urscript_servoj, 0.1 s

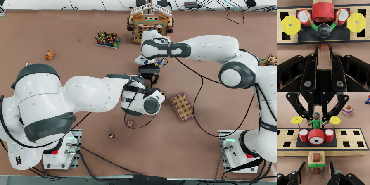R joints 27 63 29 -68 4 98 -135, 332 15 28, -69 1 -73, -1 100 3, 50. L joints -70 26 2 -128 33 156 -100, 215 10 25, 25 0 -97, 0 -100 0, 22. Camera -49 58 1044, 33 1 -95, 1 -100 -1
servoj([0.4730, 1.1076, 0.5101, -1.1850, 0.0766, 1.7083, -2.3524]) # right
rq_move(110) # right
servoj([-1.2260, 0.4472, 0.0269, -2.2369, 0.5718, 2.7162, -1.7374]) # left
rq_move(190) # left

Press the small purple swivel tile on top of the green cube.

servoj([0.4671, 1.0896, 0.5161, -1.2177, 0.0849, 1.7143, -2.3504]) # right
servoj([-1.2138, 0.4442, 0.0201, -2.2379, 0.5628, 2.7142, -1.7257]) # left
